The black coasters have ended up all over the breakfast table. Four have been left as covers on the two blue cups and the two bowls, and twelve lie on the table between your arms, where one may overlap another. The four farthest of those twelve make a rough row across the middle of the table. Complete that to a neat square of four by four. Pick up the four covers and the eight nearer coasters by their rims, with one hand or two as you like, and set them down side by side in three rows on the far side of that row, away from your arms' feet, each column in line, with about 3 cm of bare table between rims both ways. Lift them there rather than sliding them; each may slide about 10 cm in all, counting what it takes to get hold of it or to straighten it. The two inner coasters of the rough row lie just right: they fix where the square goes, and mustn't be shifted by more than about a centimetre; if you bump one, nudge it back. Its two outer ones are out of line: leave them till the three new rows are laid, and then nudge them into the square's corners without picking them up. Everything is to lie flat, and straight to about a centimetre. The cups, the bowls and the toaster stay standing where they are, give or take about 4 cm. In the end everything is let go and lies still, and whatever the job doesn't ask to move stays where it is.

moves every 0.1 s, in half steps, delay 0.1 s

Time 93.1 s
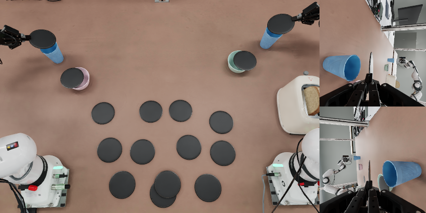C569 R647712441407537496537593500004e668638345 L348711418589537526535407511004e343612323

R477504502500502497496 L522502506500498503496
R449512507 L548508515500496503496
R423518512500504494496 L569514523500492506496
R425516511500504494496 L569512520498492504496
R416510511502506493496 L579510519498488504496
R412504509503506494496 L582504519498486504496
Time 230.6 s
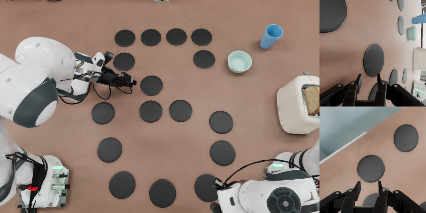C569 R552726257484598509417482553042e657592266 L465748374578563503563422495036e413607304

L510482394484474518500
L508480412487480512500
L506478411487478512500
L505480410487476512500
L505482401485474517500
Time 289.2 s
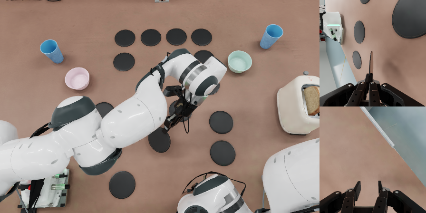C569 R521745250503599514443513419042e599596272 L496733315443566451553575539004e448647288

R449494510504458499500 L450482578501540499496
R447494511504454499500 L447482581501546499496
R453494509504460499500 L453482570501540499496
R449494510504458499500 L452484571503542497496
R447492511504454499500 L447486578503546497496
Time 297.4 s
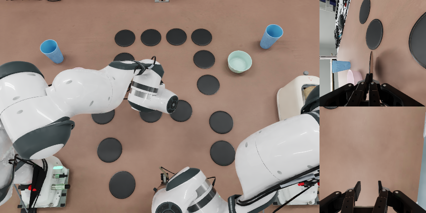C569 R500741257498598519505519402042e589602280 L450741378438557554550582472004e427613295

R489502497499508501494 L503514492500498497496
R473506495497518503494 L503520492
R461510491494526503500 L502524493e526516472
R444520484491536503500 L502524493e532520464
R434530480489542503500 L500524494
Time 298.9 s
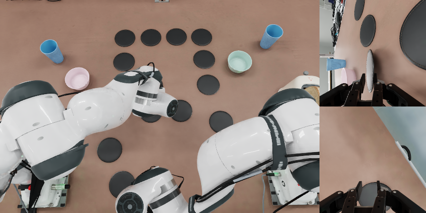C569 R470747252494600507439502421036e571618281 L451749375438558553552581472022e435619284

R478554480490522496500 L546498487
R488548481493516496500 L544500486
R492536483494510497500 L538502488e522526474
R495526483494506497500 L537502487e522528474
R496518484494504497500 L537490487
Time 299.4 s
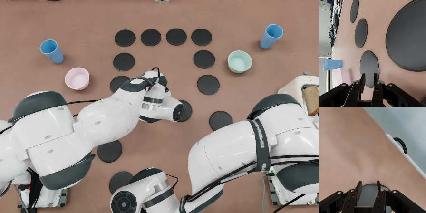C569 R467752251495600506432501427036e568623280 L458751372439559553553580472022e438623280

R498516486496504496500 L540478487
R499516487496504496500 L540452484
R500516486496504496500 L537426484
R500516489 L523432475497500503520e481470474
R500512492 L509446463493500498520e474460475
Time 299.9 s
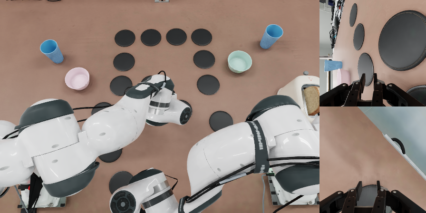C569 R467754250496600504430500428036e567624280 L465748370440558555552581472022e439625276

R499506496 L492462436485500490519
L477472412478500485508
R500498503 L471476414476502484500
R501496504 L468478406475502480500
R504496504 L469480397472504477500
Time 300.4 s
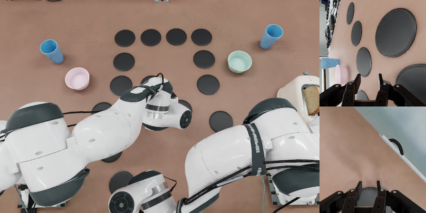C569 R467755249496600504430500428036e566625279 L465747360444565552557575466042e434618273

R504498502 L469482386470504474500
R504498502 L471482403474502478500
R504498502 L471484397474502478500e409420501
R504498502 L473486393472502477500e405424502
R501498501 L473488385472504474500
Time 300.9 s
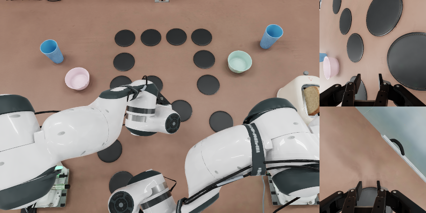C569 R467755249497600504431500428036e566625279 L462747345454578543565562456042e424607272

R501498501 L475486405475504480500
R501498501 L473484402474504478500
R501498501 L473484399474504475500
R501498501 L472486389471506472500
R501498501 L474484403475504480500
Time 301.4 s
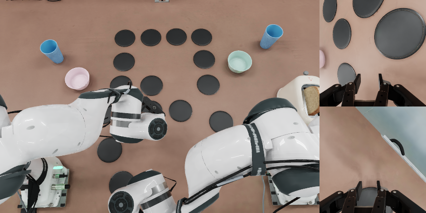C569 R467755249497600504431500428036e566625279 L460748330466588534570548447042e413600273

L474482398474504478500
L476484393472504477500
L477486383471506472500
L478486399475506480500
L477484395474506478500
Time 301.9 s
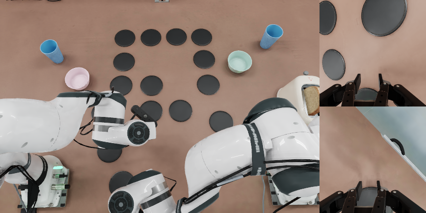C569 R467755249497600504431500428036e566625279 L457749315478595523575532441042e402594275

R503498500 L480484392472508477500
R503498500 L479486382471508472500
R503498500 L480484400476508478500
R503498500 L479484396475508480500
R503498500 L480482392474508478500
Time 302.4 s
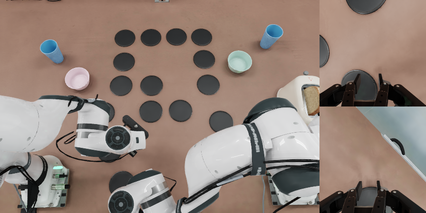C569 R467755249497600504431500428036e566625279 L454750300490599512576515437042e392591278

R503498497 L480484384472510474500
R503498497 L481484402476510478500
R503498497 L478488402476510478500
R503498500 L481490408476508478500
L482492412478508480500
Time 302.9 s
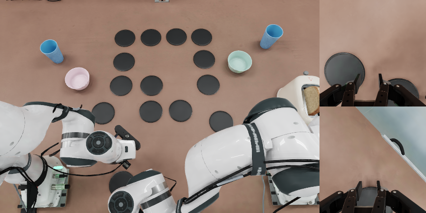C569 R467754249496600504431500428036e566625279 L452750286503600499576498435042e387589279

L482494420481508483500
L485492437485508487500
L489494445486508488500
L488498450486508488500
L490496457489508491500
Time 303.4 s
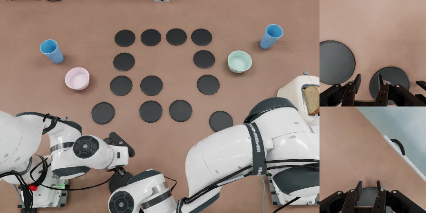C569 R467754249497600504431501428036e566624279 L451751279510599493575488435042e386589278

L487496460490510496500
L490494466492508497500
L491494476493506498500
L491492476493506498500
L491492473493506498500
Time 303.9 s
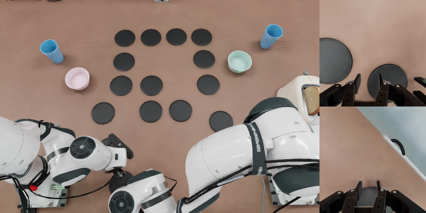C569 R467754249497600504431501428036e566624279 L451752277512599492574486434042e387589278

L492492474493506498500
L492494480493504498500
L495494489493502498500
L494498494
L493502501
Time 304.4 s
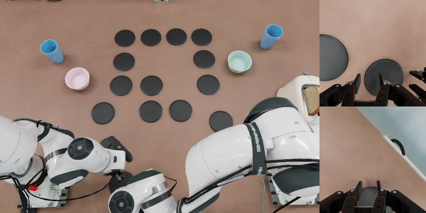C569 R467754249497600504431501428036e566624279 L451750273513598489571483432042e385589280

L491504503
L492506500
L493506498
L496506498
L499504499
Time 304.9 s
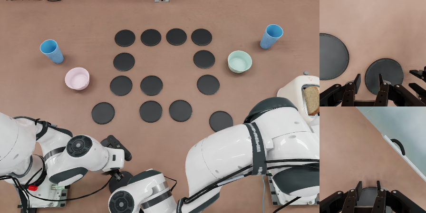C569 R467754249497600504431501428036e566624279 L449751273513598488572482433042e384589282

hold
L506500503
L508500506
L508500506
L508500506
L508500506503496500494
L510500507504492502494
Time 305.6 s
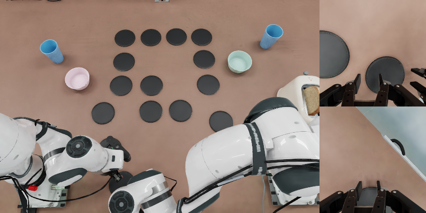C569 R467754249497600504431501428036e566624279 L449751273512598487572482433042e384589281

R499496499500496500506 L510498510503480503494
R499492499501492499506 L508500514503470506500
R497486500504480499506 L507500519503458509500
R496480501506472497500 L505500520503452511500
R491478505510462496500 L507500521503450511500
